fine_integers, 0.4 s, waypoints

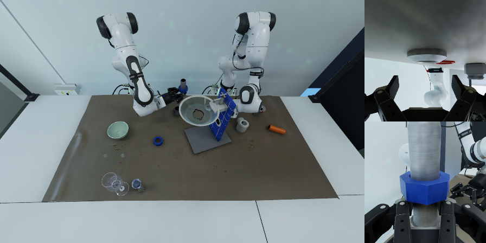R 289 2 194, -50 86 7, 86 51 -4, 37. L 280 222 45, -47 -75 -46, 85 -53 0, 85. Camera 1044 -33 878, -59 3 -81, 2 100 2
28880,221,19374,-7964,-13334,-8039,3681,27958,22154,4516,20286,11294,-12385,8454

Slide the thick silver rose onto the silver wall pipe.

28882,222,19375,-7956,-13339,-8047,0,27772,21603,2869,20240,11328,-12462,8432
